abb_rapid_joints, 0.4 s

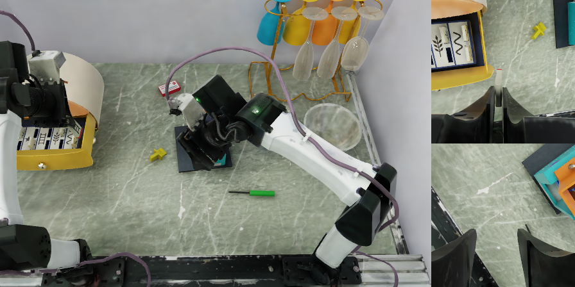R joints 50 94 96 -59 -12 -6, 220 8 239, 18 54 -82, 87 -48 -12, 45. L joints 9 78 93 -72 14 5, 289 313 290, 56 -17 -81, -6 -98 17, 7. Camera -180 3 960, 52 -4 -85, -2 -100 3
T_ROB_R: MoveAbsJ [50.1,94.3,95.8,-59.1,-12.2,-5.8], vmax, fine, tool0;
T_ROB_R: g_MoveTo 45.1;
T_ROB_L: MoveAbsJ [8.5,78.3,93.4,-72.4,14.3,5.1], vmax, fine, tool0;
T_ROB_L: g_MoveTo 6.8;

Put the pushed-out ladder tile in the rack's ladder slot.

T_ROB_R: MoveAbsJ [50.1,94.3,95.8,-59.3,-12.3,-5.9], vmax, fine, tool0;
T_ROB_R: g_MoveTo 45.4;
T_ROB_L: MoveAbsJ [20.5,88.3,101.5,-73.1,9.0,17.8], vmax, fine, tool0;
T_ROB_L: g_MoveTo 0.0;
